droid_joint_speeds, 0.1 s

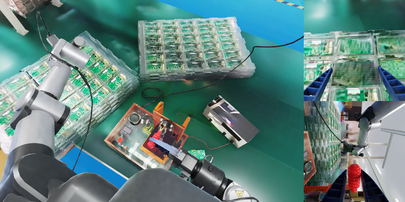R joints -5 -21 23 -114 78 -55 -82, 261 98 306, 5 100 1, -6 -1 100, 28. L joints -39 55 -7 -41 12 62 26, 426 723 177, 17 68 -71, 97 -24 0, 99. Camera 109 18 917, 41 23 -88, 50 -87 0

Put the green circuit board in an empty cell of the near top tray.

[0.00, 0.00, 0.00, 0.00, 0.00, 0.00, 0.00, 1.00, 0.00, -0.01, 0.00, 0.04, 0.00, -0.03, 0.00, 0.06]
